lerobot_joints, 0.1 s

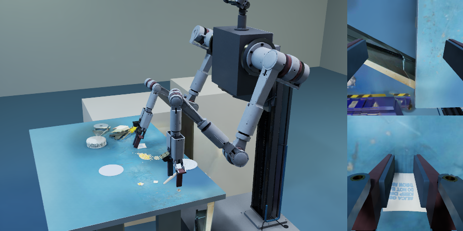R joints 115 -88 -107 -100 1 104 22, 466 -210 18, 36 -3 -93, -8 -100 1, 21. L joints -115 -85 102 -112 -13 134 -20, 478 408 127, 2 0 -100, 3 -100 0, 78. Camera 945 1676 883, -32 -88 -34, -94 34 0
{"right_j1.pos": 114.9, "right_j2.pos": -88.3, "right_j3.pos": -107.4, "right_j4.pos": -100.0, "right_j5.pos": 1.0, "right_j6.pos": 103.6, "right_j7.pos": 21.9, "right_grip.pos": 27, "left_j1.pos": -114.5, "left_j2.pos": -85.4, "left_j3.pos": 101.9, "left_j4.pos": -112.4, "left_j5.pos": -12.6, "left_j6.pos": 134.1, "left_j7.pos": -19.7, "left_grip.pos": 100}

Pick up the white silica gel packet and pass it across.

{"right_j1.pos": 113.2, "right_j2.pos": -88.5, "right_j3.pos": -107.5, "right_j4.pos": -102.1, "right_j5.pos": 0.2, "right_j6.pos": 104.5, "right_j7.pos": 23.4, "right_grip.pos": 27, "left_j1.pos": -114.5, "left_j2.pos": -85.4, "left_j3.pos": 101.9, "left_j4.pos": -112.4, "left_j5.pos": -12.6, "left_j6.pos": 134.1, "left_j7.pos": -19.7, "left_grip.pos": 100}
